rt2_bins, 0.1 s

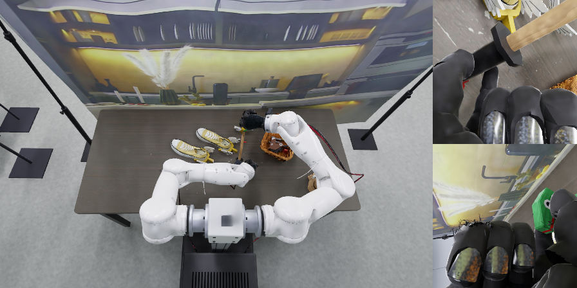R 517 -128 357, 61 1 -79, -7 -99 -7, 8, tips 14 -148 196, 10 -158 188, 2 -128 109, 15 -127 98, 24 -125 89. L 372 -110 95, 38 62 -69, 47 -77 -43, 17, tips -9 146 188, -4 165 183, -18 123 105, -6 123 92, 0 126 80. Camera -151 42 1347, 47 -2 -88, 0 -100 2

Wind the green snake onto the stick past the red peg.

0 127 128 126 128 128 128 255 128 128 128 128 128 128 128 128 128 128 128 128 128 128 128 128 128 128 128 128 128 255 128 128 128 128 128 128 128 128 128 128 128 128 128 128 128
